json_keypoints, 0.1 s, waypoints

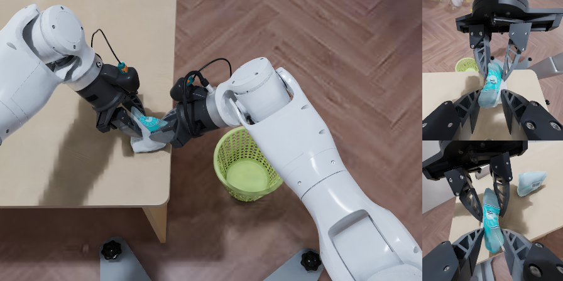R 458 119 40, -2 80 -60, 90 -25 -35, 30. L 465 159 50, -18 -49 -85, -98 5 17, 32. Camera 82 -4 818, 42 2 -91, 4 -100 0
{"right": {"points": [460.5, 23.3, 112.2, 435.6, 124.9, 48.4, 480.7, 112.6, 30.8]}, "left": {"points": [486.5, 218.4, 152.2, 439.7, 160.5, 54.5, 491.0, 157.8, 45.4]}}

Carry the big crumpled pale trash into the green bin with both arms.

{"right": {"points": [460.5, 23.0, 162.1, 449.4, 121.0, 93.1, 467.4, 116.0, 86.0]}, "left": {"points": [486.7, 217.4, 192.6, 455.9, 159.1, 91.8, 475.5, 158.2, 88.3]}}
